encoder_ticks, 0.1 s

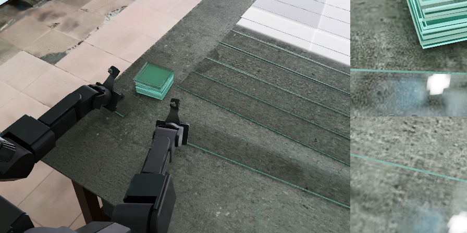R joints -42 -7 26 -37 -13 0 26, 659 4 16, 74 28 -61, 36 -93 1, 8. L joints 37 -6 -3 48 6 -6 -33, 664 238 23, 78 -5 -62, -6 -100 0, 10. Camera -83 -476 1055, 56 36 -75, 55 -84 0
1566,1970,2348,1626,1904,2042,2345,8,2466,1974,2015,2592,2120,1985,1673,10

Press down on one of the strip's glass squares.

1574,1974,2347,1630,1902,2048,2342,9,2471,1979,2009,2559,2117,1987,1693,9
